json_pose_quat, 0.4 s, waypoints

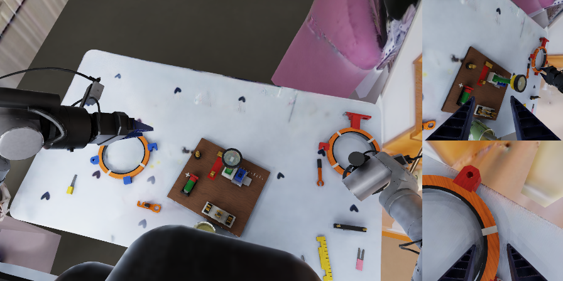R 483 -461 24, 37 -42 -83, -83 -55 -10, 39. L 372 215 280, 45 -55 -70, 18 -71 68, 46. Camera 140 -12 915, 36 8 -93, 23 -97 0
{"right": {"position": [0.483, -0.461, 0.024], "rotation": [0.097, 0.836, -0.465, 0.277], "gripper": 0.039}, "left": {"position": [0.372, 0.215, 0.280], "rotation": [0.339, 0.906, 0.169, 0.188], "gripper": 0.046}}

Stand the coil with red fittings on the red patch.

{"right": {"position": [0.483, -0.463, 0.020], "rotation": [0.098, 0.835, -0.465, 0.277], "gripper": 0.000}, "left": {"position": [0.372, 0.216, 0.279]}}
